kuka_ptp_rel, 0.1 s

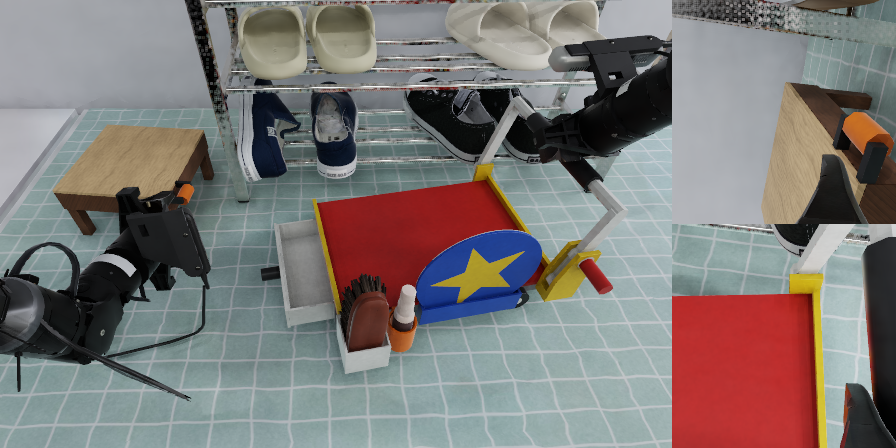R joints 4 98 -82 5 44 -7, 451 -242 204, 56 10 -82, 17 -98 0, 25. L joints -2 103 -31 8 -53 78, 433 276 115, 96 -11 -26, -27 -11 -96, 51. Camera 6 48 538, 69 0 -72, -1 -100 -1

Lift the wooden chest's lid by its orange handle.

L: PTP_REL {A1 0.41, A2 1.18, A3 0.04, A4 0.37, A5 -1.70, A6 0.40}
L: GRIP(51.5)
